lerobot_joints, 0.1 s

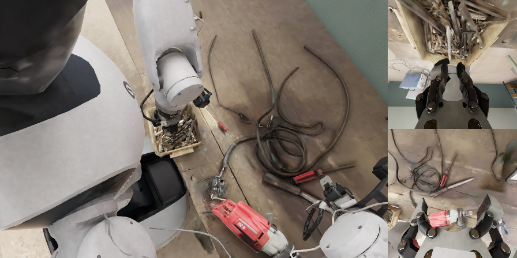R joints -46 -18 72 -114 -15 15 80, 460 -348 220, 55 14 -82, 26 -97 1, 120. L joints -38 -82 33 -122 -124 49 4, 174 22 93, -21 0 -98, 7 -100 -2, 17. Camera 145 -233 775, 14 30 -94, 91 -42 0
{"right_j1.pos": -46.3, "right_j2.pos": -18.2, "right_j3.pos": 71.7, "right_j4.pos": -114.0, "right_j5.pos": -15.2, "right_j6.pos": 14.6, "right_j7.pos": 79.7, "right_grip.pos": 100, "left_j1.pos": -37.5, "left_j2.pos": -82.0, "left_j3.pos": 33.1, "left_j4.pos": -121.7, "left_j5.pos": -124.2, "left_j6.pos": 48.9, "left_j7.pos": 3.8, "left_grip.pos": 14}

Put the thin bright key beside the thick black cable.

{"right_j1.pos": -46.3, "right_j2.pos": -18.2, "right_j3.pos": 71.7, "right_j4.pos": -114.0, "right_j5.pos": -15.2, "right_j6.pos": 14.6, "right_j7.pos": 79.7, "right_grip.pos": 100, "left_j1.pos": -39.5, "left_j2.pos": -86.2, "left_j3.pos": 33.6, "left_j4.pos": -120.3, "left_j5.pos": -126.9, "left_j6.pos": 46.3, "left_j7.pos": 3.0, "left_grip.pos": 13}
